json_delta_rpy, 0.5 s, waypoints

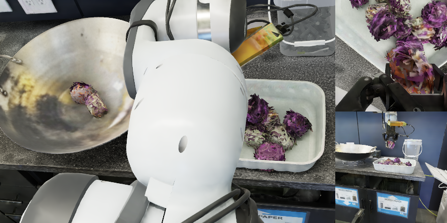R 748 -62 207, 14 3 -99, -65 76 -6, 59. Camera 158 -196 873, 56 29 -78, 20 -96 -21

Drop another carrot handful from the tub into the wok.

{"arm": {"position": {"x": 32.3, "y": 211.6, "z": 40.5}, "rotation": {"roll": 6.7, "pitch": -10.6, "yaw": -3.0}, "grip": 0.21}}
